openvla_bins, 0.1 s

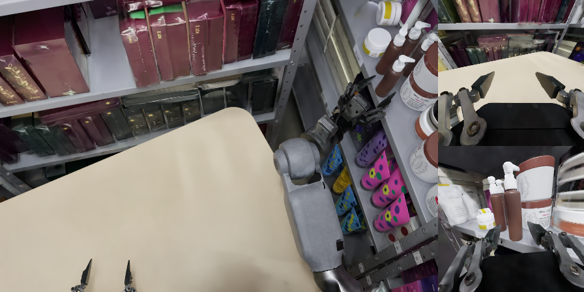R 401 -146 1081, 76 -60 26, 65 70 -30, 62. L -259 274 1047, 3 -80 60, 100 3 -1, 88. Camera 1181, 0 -40 -92

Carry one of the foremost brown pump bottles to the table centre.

131 127 128 128 128 128 180 128 128 128 128 128 128 255
